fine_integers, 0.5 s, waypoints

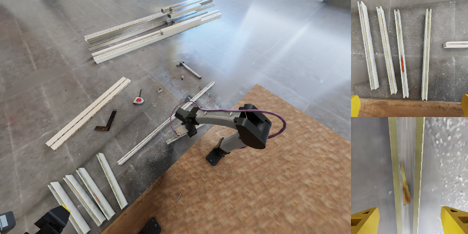R 239 -255 38, 2 0 -100, 98 -22 2, 57. L 272 356 325, 48 1 -88, 2 -100 0, 93. Camera 128 -32 729, 32 -30 -90, -68 -74 0
23948,-25527,3769,24439,19536,332,5673,27238,35598,32527,-30394,-262,-7789,9300

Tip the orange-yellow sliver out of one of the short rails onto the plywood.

23754,-25638,2998,24653,19533,-98,5762,27231,35590,32531,-30397,-263,-7790,9300
